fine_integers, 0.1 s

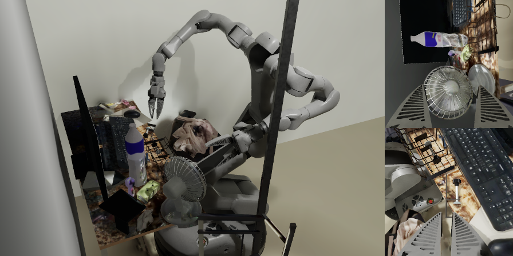R 466 -364 77, 20 25 -95, 89 -45 7, 22. L 369 258 229, 94 -1 -34, -34 5 -94, 119. Camera 881 1421 1241, -28 -78 -56, -94 34 0
46628,-36440,7718,-25473,-15817,-4644,2241,36877,25765,22859,-14194,14931,-10027,11873

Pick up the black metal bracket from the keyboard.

46455,-35878,5713,-25451,-15857,-4484,2289,36877,25765,22859,-14194,14931,-10027,11872
